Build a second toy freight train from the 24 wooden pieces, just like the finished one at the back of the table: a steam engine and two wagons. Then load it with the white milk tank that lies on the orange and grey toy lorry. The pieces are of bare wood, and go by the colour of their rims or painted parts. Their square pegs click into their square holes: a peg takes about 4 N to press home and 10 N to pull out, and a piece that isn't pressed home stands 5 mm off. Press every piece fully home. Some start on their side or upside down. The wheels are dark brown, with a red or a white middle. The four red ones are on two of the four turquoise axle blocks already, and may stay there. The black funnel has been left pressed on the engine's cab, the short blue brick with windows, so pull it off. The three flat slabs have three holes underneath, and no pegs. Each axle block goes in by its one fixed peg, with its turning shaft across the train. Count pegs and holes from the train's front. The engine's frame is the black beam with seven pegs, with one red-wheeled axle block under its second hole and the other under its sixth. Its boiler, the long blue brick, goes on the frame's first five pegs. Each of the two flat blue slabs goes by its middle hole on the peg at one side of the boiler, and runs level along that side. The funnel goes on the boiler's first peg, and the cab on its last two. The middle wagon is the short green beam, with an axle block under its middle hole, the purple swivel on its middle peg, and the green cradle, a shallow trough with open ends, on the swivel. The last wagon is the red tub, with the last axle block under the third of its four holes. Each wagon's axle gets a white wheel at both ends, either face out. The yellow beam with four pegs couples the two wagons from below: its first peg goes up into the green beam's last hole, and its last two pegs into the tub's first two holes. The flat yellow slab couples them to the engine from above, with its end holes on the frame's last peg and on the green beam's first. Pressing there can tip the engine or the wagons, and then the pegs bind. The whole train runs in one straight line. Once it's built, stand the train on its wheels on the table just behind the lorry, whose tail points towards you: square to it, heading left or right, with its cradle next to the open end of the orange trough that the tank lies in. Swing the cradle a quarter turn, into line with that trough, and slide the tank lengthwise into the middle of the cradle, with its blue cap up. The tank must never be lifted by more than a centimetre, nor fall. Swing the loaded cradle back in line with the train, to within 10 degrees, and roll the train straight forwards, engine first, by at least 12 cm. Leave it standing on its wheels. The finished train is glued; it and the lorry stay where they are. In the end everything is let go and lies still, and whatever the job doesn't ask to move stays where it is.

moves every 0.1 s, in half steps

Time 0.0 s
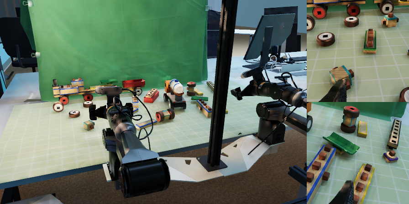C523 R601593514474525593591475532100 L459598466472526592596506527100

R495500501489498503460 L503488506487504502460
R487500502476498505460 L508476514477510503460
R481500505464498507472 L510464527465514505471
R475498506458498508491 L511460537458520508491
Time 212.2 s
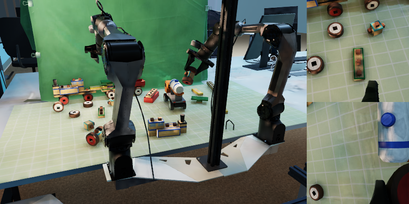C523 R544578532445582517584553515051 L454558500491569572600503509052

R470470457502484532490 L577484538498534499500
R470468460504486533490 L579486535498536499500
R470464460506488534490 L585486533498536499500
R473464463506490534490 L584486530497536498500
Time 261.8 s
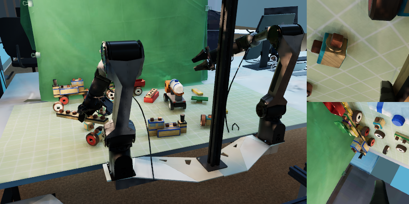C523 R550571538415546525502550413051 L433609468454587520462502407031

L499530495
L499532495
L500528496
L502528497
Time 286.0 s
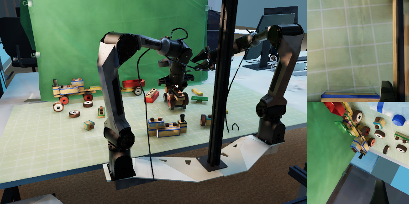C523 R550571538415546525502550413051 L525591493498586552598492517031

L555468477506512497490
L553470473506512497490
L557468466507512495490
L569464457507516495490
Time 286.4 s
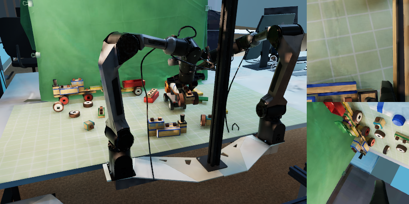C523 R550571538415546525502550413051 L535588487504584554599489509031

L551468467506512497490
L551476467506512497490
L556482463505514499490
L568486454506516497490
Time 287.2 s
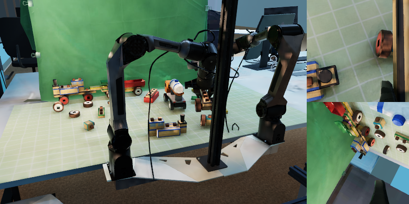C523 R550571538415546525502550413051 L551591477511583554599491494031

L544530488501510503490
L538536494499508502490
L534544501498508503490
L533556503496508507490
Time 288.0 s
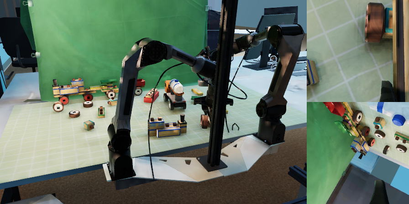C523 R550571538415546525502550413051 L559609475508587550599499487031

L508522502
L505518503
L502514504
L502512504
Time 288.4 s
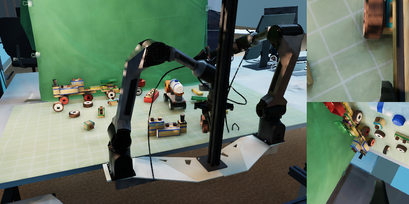C523 R550571538415546525502550413051 L560613475508587549599499486031

L502512504
L502506504
L501506503
L501506503
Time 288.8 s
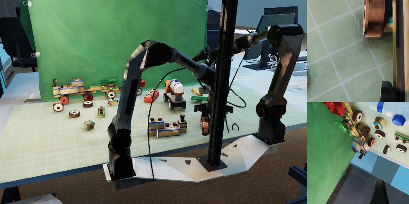C523 R550571538415546525502550413051 L560616475508587549599499486031

L501506503
L502500504
L502496504
L500492504
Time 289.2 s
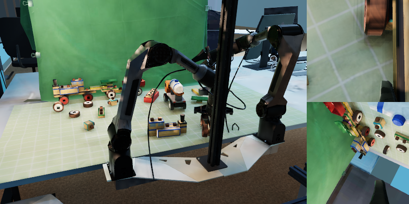C523 R550571538415546525502550413051 L560617475508587549599499486031

L500492504
L501492503
L501492503
L501492503
L500492504
L500492504
L501492503
L501492503
L501492503
L501492503
L501494503
L502494504
L502498504
L502502501
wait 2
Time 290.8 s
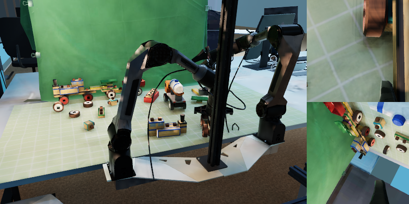C523 R550571538415546525502550413051 L560617475508586550599498486031

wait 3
L502502501
L502504501
L500504500
L500504500
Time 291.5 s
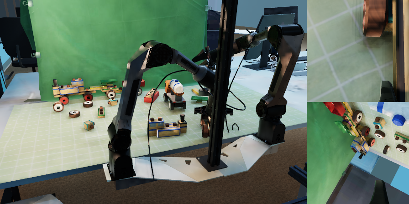C523 R550571538415546525502550413051 L560618476508586550599498486031

L499504502
L500506500
L500506500
L500506500
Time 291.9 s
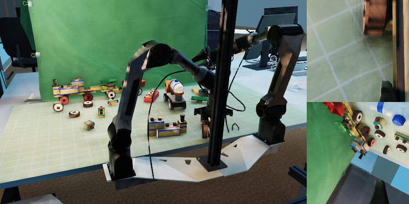C523 R550571538415546525502550413051 L560619476508586550599498486031

L500506500
L500506500
L500506500
L498506499
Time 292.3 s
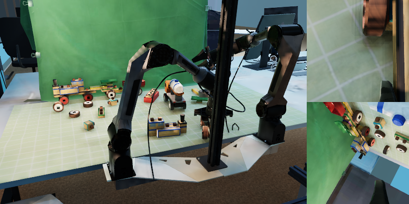C523 R550571538415546525502550413051 L560620476509586550599498486031

L498506499
L498506499
L500506500
L499506502
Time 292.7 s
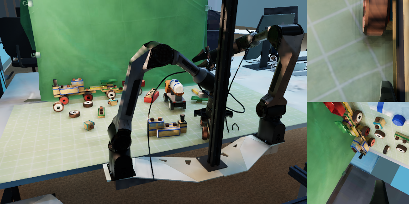C523 R550571538415546525502550413051 L560620476509586550599498486031

L500506500
L498504499
L498504499
L498504499
L498504499
L499504497
L499504497
L498504499
L498504499
L498504499
L499504497
L499504497
L499504497
L495510497498500503490
L493518496495500504490
L491524495494500506490
L489530491493498508490
L489536487493496508490
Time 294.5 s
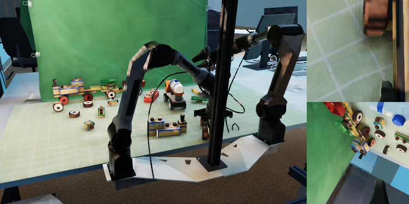C523 R550571538415546525502550413051 L560621476509586550599498486031

L491540483492494509490
L490536485493494508490
L489534487493494508490
L484534488492498507490
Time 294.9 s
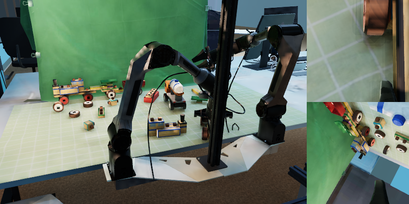C523 R550571538415546525502550413051 L560621476508586550599499486031

L480536491492504507490
L480536491493504508490
L482534487493502508490
L486536485492500509490
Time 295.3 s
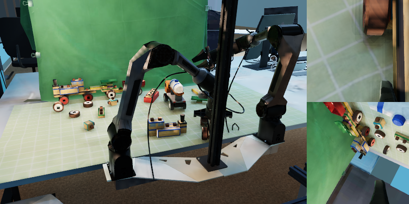C523 R550571538415546525502550413051 L560621476509586550599498485031

L488536481492496509490
L492526486494496506490
L496518491497496505490
L498512496498500503490
L498504499499502502490
L500498496499500502490
L501494494499496502490
L499492495
L498490496497498501490
L499492495
L499494495
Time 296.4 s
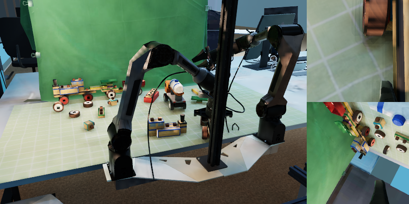C523 R550571538415546525502550413051 L560620477509586550599498486031

L499494495
L498494496
L498494496
L498494496
L498494496
L498494496
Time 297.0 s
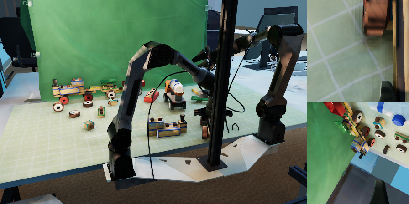C523 R550571538415546525502550413051 L560620476509586550599498485031

L499496497
L498496499
hold
hold
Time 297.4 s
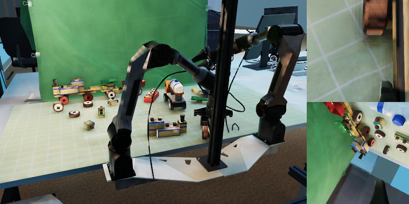C523 R550571538415546525502550413051 L560620476509587549599498486031

hold
L500480500
L498464499
L501450498
L503442499
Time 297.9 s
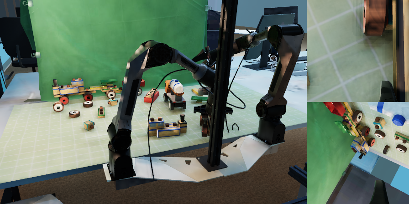C523 R550571538415546525502550413051 L559616476507587548599499487031

L505458499
L505474499
R520490521503508502500 L508486498
R541478540506516501500 L508490498
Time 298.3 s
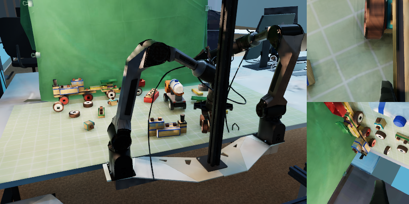C523 R551571540416546527500551414051 L559613476507587548599499488031

R549474547508518502500 L508490498
R555468548510520503500 L507490500
R561468547510520503500 L509490501
R565464547511522502500 L507490500
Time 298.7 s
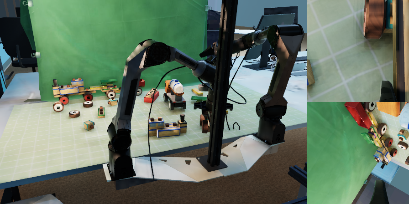C523 R561567549420544540489555417051 L559613476507587548599499488031

R546472532508514502500 L507490500
R546470529506514501500 L507490500
R555470529506516501500 L509490501
R551472527506516501500 L507490500
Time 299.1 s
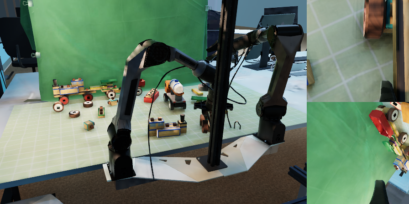C523 R570562555424541551480559422051 L559613476507587548599499488031

R533482515503508502500 L507490500
R512492503 L507490500
R502496497 L507492500
R499498495 L507492500
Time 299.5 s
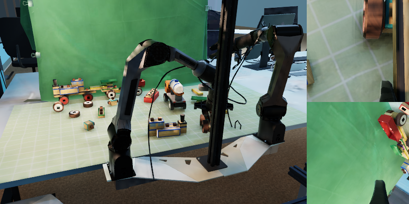C523 R573560556426541553478560423051 L559613475507587548599499487031

R499498497 L527490513499514502490
L547490527494522506490
R499498497 L566494541491534508490
R499498497 L572502547489540510490
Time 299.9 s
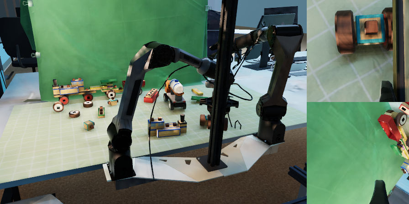C523 R573560556426541553478560423051 L568611479511589544597500475031

R499498497 L550504534492530507490
L550504534493532505490
L557502538493536505490
L568502546494546503490
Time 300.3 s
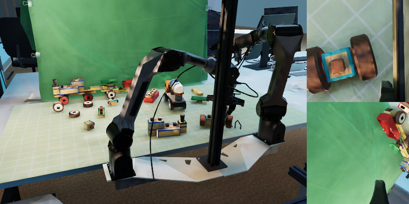C523 R573560556425541552478560423051 L576612485516592536590502457031

L569502549495548501490
L563500551497548498490
L560498549499548495490
L556496547501550494490
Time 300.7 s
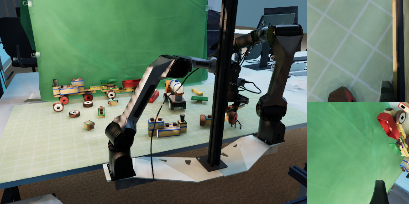C523 R573560556425540552478560423051 L586612493525593528576499435031

L553494547503550490490
L549494547506548490490
L546494548509548489490
L541492545512546488490
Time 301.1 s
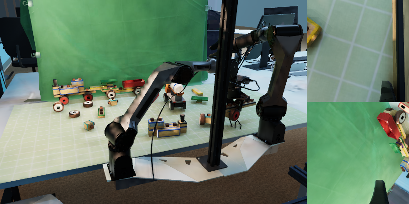C523 R573560556425540552478560423051 L594613501536591522555498417031

L538490543513544486490
L530504536512534488490
L523518527511526490490
L516516516507514492490
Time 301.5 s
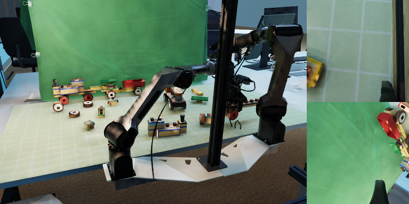C523 R573560556425540552478560423051 L597615506543588517538499408031

L515516514505506491490
L513516510504502493490
L510520511503500495490
L508516509
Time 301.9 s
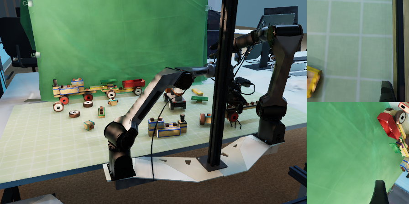C523 R573560556425540552478560423051 L598617506545588517536500407031

L507516508
L507514508503498495490
L508510509503498495490
L508508509504498493490
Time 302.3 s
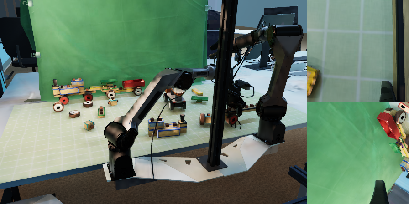C523 R573560556425540552478560423051 L598620506544588517536500407031

L508510509504498493490
L508506509503498495490
L508498509503498495490
L507496508503498495490
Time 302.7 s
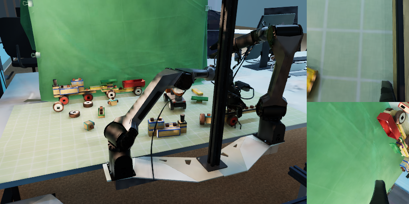C523 R573560556425540552478560423051 L598622506545588517536500407031

L507496508503498495490
L507496508503498495490
L507496508503498495490
L507496508503498495490
L505498507
L503498506
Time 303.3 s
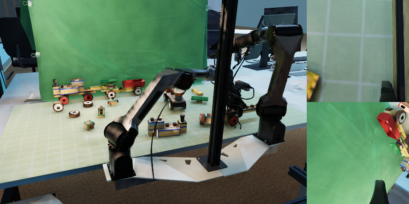C523 R573560556425540552478560423051 L598621507546587518537500407031

hold
hold
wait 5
L504502498498502503490
L505504496498502508490
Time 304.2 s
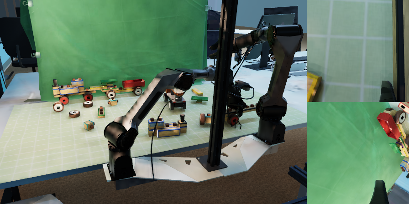C523 R573560556425540552478560423051 L599621508546587519537500407031

L503506495496502511490
L498508492494502515490
L494506490495500513522
L494506490497500510522
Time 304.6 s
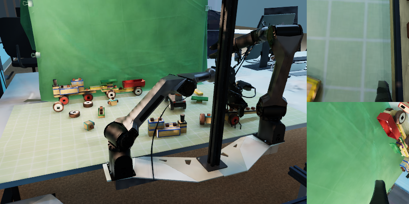C523 R573560556425540552478560423051 L600621508543589516537499407044

L494504490499500506516
L494508490499502506500
L494510490499502506500
L494510490499502506500
L494510490499502506500
L484490488499502506500
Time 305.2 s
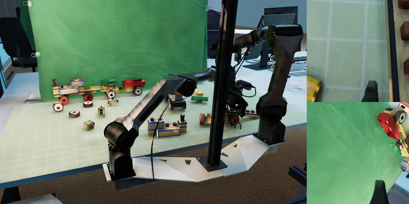C523 R573560556425540552478560423051 L600621508543589516537499407053

L471470486498500508500
L464454482498498508540
L461444480500494507540
L452458479498480511533
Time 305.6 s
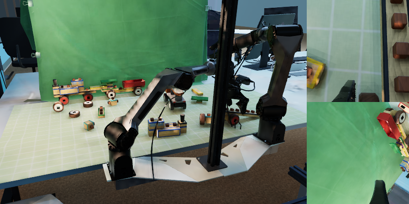C523 R573560556425540552478560423051 L595613506541589517539500408090

L446474478498468515514
L441484475498460515505
L436488474500454516500
L432486474504452514500
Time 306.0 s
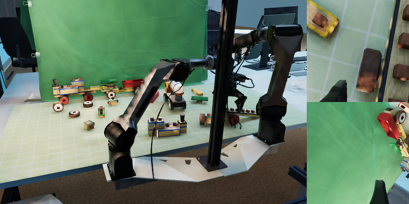C523 R573560556425540552478560423051 L586610501529593524557503418099

L428482477508450509500
L424482476512452507500
L421480477516452505500
L426486480519452504500
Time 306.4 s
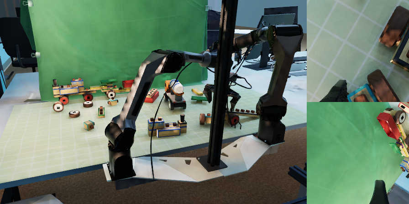C523 R573560556425540552478560423051 L574607497517592535577510437099

L429492482521452500500
L441504486523454497500
L448512490525456494500
L460520493528458488500
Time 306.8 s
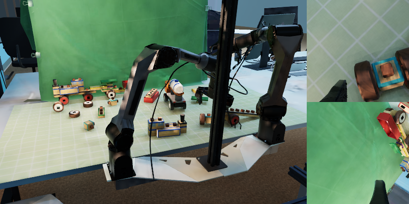C523 R573560556425540552478560423051 L564608494507587549591515460099

L471526495530462485500
L485530494528468479500
L494528494524476479500
L500524493520482482500
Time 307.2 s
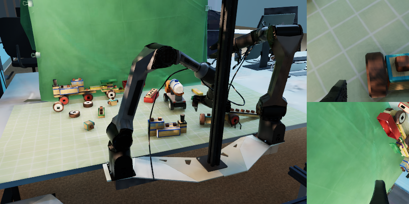C523 R573560556425540552478560423051 L561613492505579561597510479099

L500516496515488486500
L501512494513492489500
L501514494509494492500
L501516491508496493500
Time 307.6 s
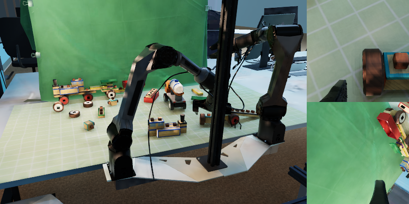C523 R573560556425540552478560423051 L562615491508574566599503485099

L501518491507496492500
L501520491507496492500
L499516495506498497500
L498512496
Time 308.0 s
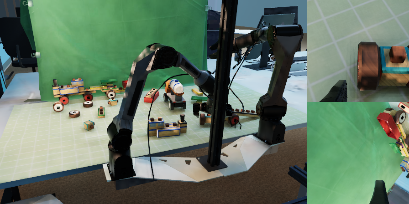C523 R573560556425540552478560423051 L563616490511572568599498487099

L497508498
L496508500
L496508500
L494508499
L496508500
L496508500
L496508500
L496508500
L496508500
L496508500
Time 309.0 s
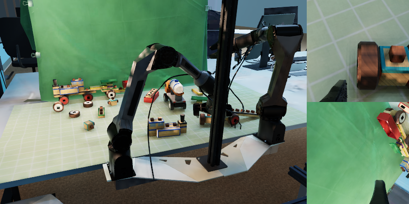C523 R573560556425540552478560423051 L563616490511572569599497487099

L496508500
L496508500
L496504500
L496502500
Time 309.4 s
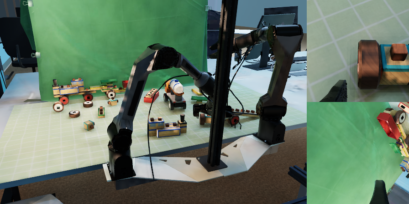C523 R573560556425540552478560423051 L562617490511572569599499486099

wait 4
L498512515
L497520526500496500500
L497526533
L500518528
